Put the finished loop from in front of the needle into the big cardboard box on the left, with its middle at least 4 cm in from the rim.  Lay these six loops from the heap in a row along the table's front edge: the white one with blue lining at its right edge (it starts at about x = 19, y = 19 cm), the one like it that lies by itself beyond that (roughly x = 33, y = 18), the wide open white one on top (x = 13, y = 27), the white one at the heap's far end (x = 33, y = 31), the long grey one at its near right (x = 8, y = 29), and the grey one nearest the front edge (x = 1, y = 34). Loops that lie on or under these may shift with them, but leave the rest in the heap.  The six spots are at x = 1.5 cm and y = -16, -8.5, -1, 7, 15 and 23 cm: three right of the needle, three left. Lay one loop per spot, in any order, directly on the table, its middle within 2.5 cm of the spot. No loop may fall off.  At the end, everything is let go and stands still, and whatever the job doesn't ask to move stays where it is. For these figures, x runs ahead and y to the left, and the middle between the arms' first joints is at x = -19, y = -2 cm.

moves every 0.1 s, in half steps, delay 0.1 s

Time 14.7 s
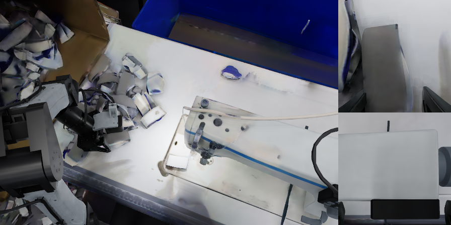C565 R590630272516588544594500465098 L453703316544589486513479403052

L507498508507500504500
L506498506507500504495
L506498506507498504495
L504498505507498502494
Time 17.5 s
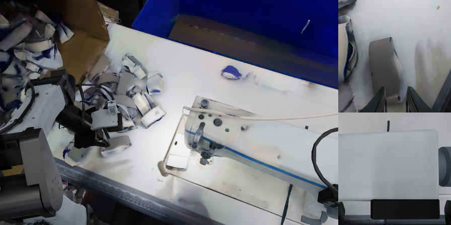C565 R590630272516588544594500465098 L455691313544589490514483403021

hold
L498500501500500500507
hold
hold
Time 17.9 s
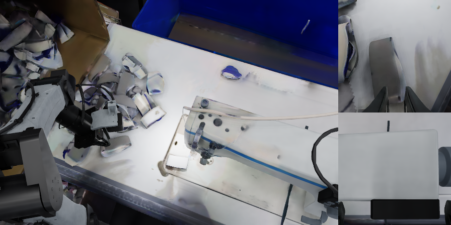C565 R590630272516588544594500465098 L455691313544589490514483402018

L498500501500500500507
hold
hold
L500500500500500500507
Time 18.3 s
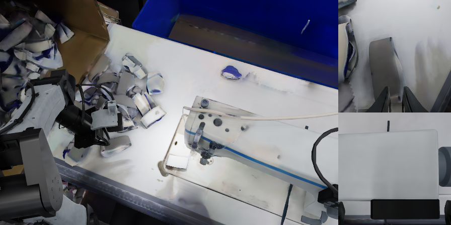C565 R590630272516588544594500465098 L455691313544589490514483402015

hold
hold
L500500500500500500507
hold
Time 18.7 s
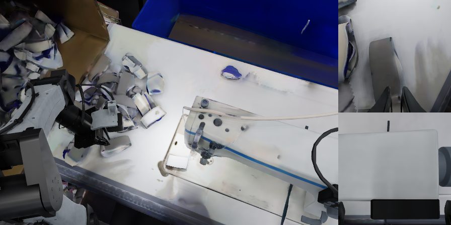C565 R590630272516588544594500465098 L455691313544589490514483402011

hold
hold
hold
L494502502502494499514
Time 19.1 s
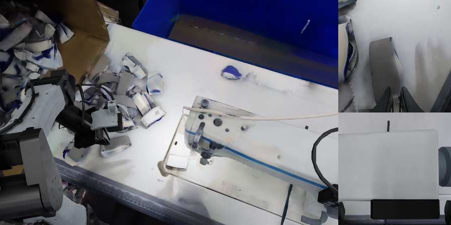C565 R590630272516588544594500465098 L455691313544589490514483402010

L490502501502490501511
L486504502504486501518
L482504503507482502512
L481502508509480502520
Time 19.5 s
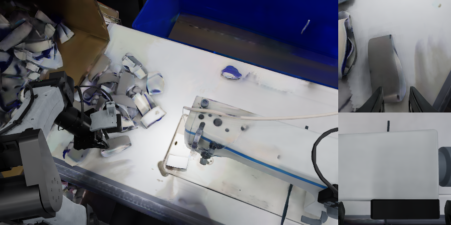C565 R590630272516588544594500465098 L454692313544590492517483403030

L480502508509478502513
L480502510509478502519
L482502510509478502512
L489500512507484502506
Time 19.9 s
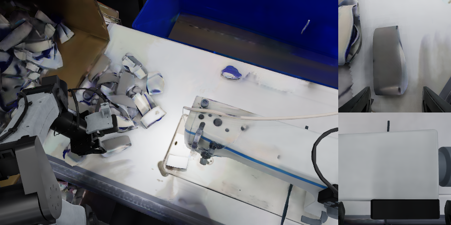C565 R590630272516588544594500465098 L451692312543590498525486404054

L493498511504490501500
L495498510504494501500
L497498509504494499500
L497498509504494499500
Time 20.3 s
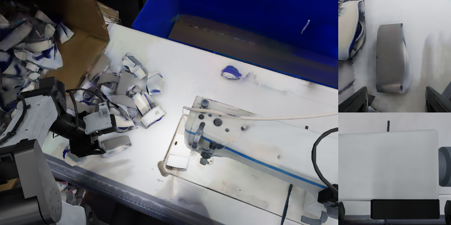C565 R590630272516588544594500465098 L451693313543591500529487405057

L496498507504494499500
L497498505
L499498504
hold
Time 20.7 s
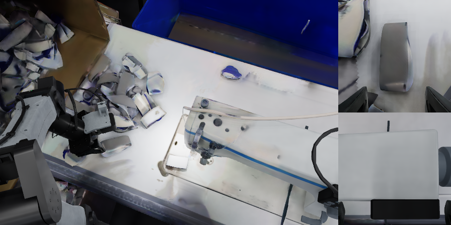C565 R590630272516588544594500465098 L450693313542591503531488406057

hold
hold
hold
hold
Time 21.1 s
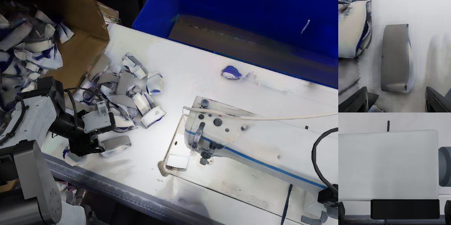C565 R590630272516588544594500465098 L450692314543590503531488406057

L508514500
L518528499
L521534500
L523532506
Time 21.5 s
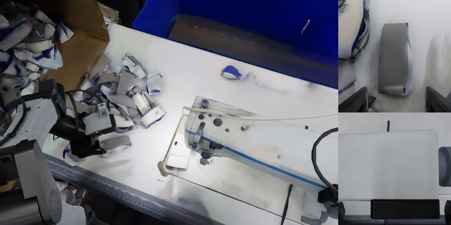C565 R590630272516588544594500465098 L451695313543590503532488406057

L518528511
L517526509
L514526506
L516528504
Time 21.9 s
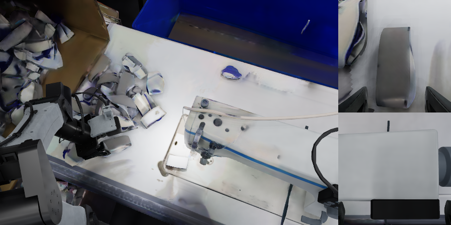C565 R590630272516588544594500465098 L453698313543590505533490406057

L514526504
L513526502
L515526502
L515526500
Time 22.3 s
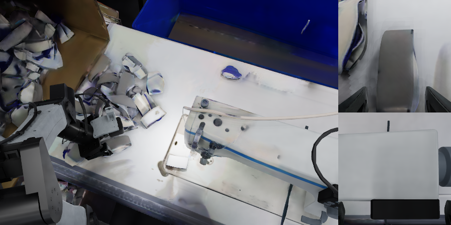C565 R590630272516588544594500465098 L454700314542590506533491406057

L512522498
L508516500
L508514500
L508514498
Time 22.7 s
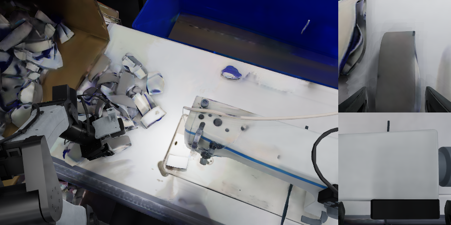C565 R590630272516588544594500465098 L455701314542590506533491406057

L508512498494502500495
L507510496496502499495
L504504499498502501494
L500502500500500500494
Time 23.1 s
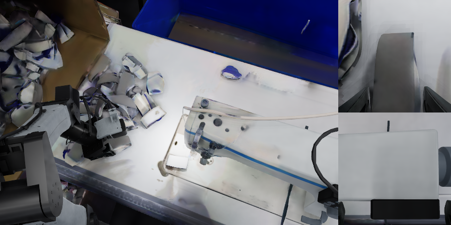C565 R590630272516588544594500465098 L456703314543590504532489406053

L500502500500500500494
L500502500500500500494
L500500500498500501494
L499500498498500501494
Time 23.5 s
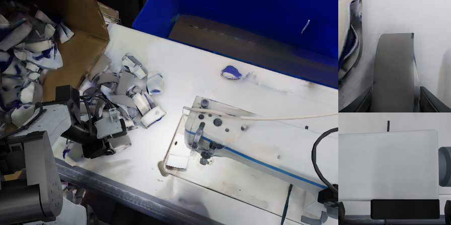C565 R590630272516588544594500465098 L456703314543590504532489406043

L499500498500500500494
L500498500500500500494
L500498500500500500494
L500498500500500500494
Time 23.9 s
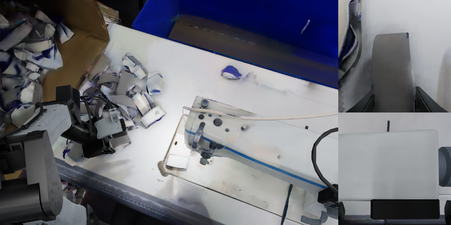C565 R590630272516588544594500465098 L456703314543590504532489406035

L500498500500500500494
L500498500500500500494
L500498500500500500494
L500498500500500500494
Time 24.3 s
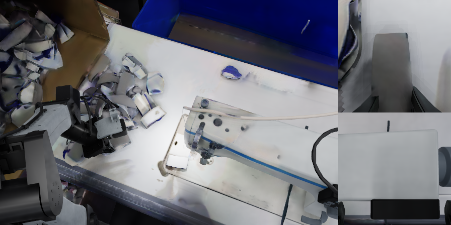C565 R590630272516588544594500465098 L456703314543590504532488406029

L500500500500500500495
L500500500500500500495
L500500500500500500507
hold
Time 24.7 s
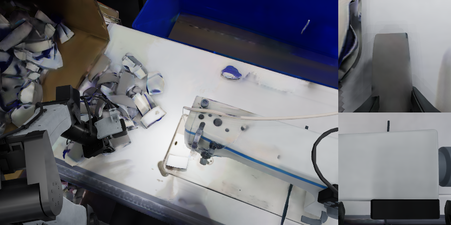C565 R590630272516588544594500465098 L456703314543590504532488406028

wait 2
L499486498
L501474496
L499452490
L497430489
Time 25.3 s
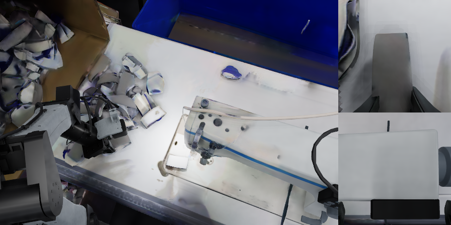C565 R590630272516588544594500465098 L456703313543590503532487406028

L496424493
L495430491
L497454489
L497472489
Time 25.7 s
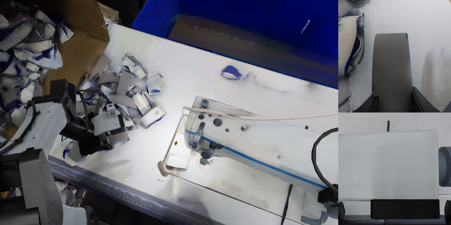C565 R590630272516588544594500465098 L456693313543590504532489406028

L496482493
L496484499
L494484502
L495484504
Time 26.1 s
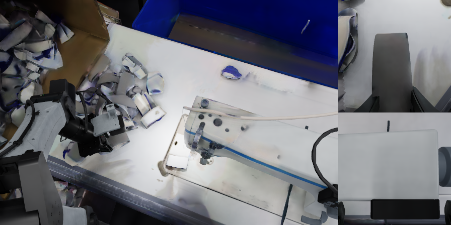C565 R590630272516588544594500465098 L456692311543590502532486406028

L493486504
L495490506
L497496503
hold
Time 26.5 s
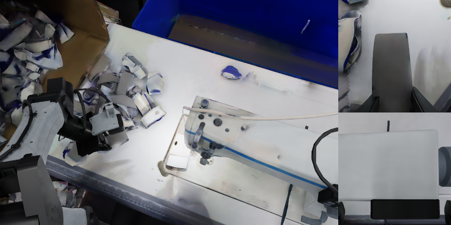C565 R590630272516588544594500465098 L456691312543590503532488406028

hold
hold
L514500492501492498500
L530500482503484495500
L555500467503472491500
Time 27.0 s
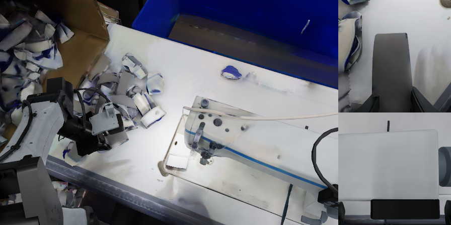C565 R590630272516588544594500465098 L456690311543590505533489406028

L577506458504462484500
L563508473502466485500
L563506481506460484500
L568506484507454481500
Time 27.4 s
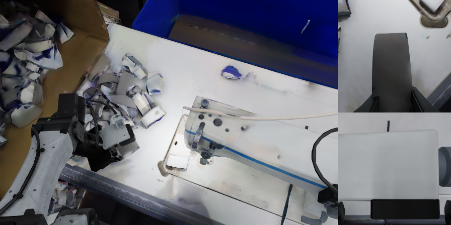C565 R590630272516588544594500465098 L465689303546588514546490412028

L562508483506462484500
L562502485506456484500
L564504491508450485500
L552508493507456488500
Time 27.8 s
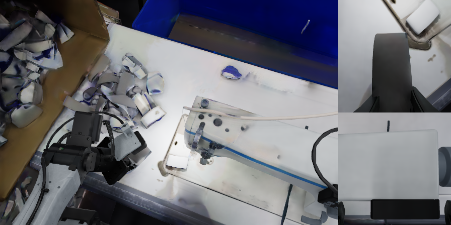C565 R590630272516588544594500465098 L475688296549584522555489417028

L547504496509448489500
L549502504511440488500
L547506504512448490500
L548500513515442489500
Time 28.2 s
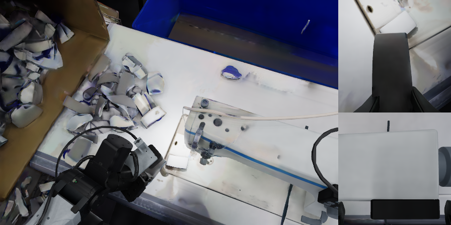C565 R590630272516588544594500465098 L486689288550582528563488423028

L552494520517436488500
L567494509519440486500
L572492511519440486500
L578484516519440482500
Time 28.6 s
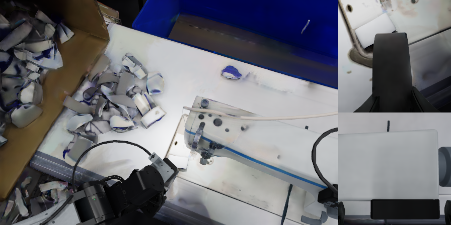C565 R590630272516588544594500465098 L495691281545582536572491432028

L591468516522446477500
L580458522522456470500
L582458517520460469500
L586466507515466474500
